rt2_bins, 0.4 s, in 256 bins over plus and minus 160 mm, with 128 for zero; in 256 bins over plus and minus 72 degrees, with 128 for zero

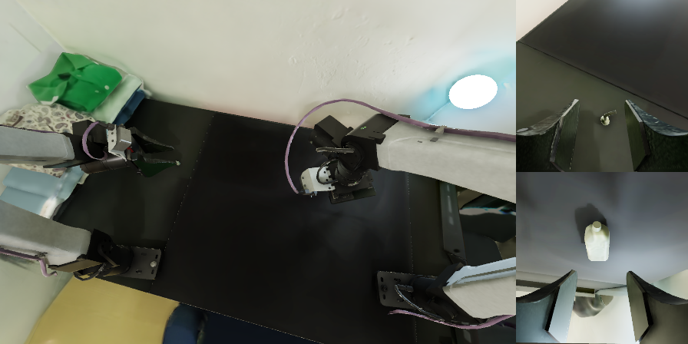R 247 -230 54, 6 -22 -97, 97 25 0, 53. L 291 301 54, 37 -91 -16, -93 -37 -1, 48. Camera 48 1 571, 38 6 -92, 9 -100 -3

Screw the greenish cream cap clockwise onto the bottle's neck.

0 128 128 128 128 128 128 98 128 128 128 128 128 128 115
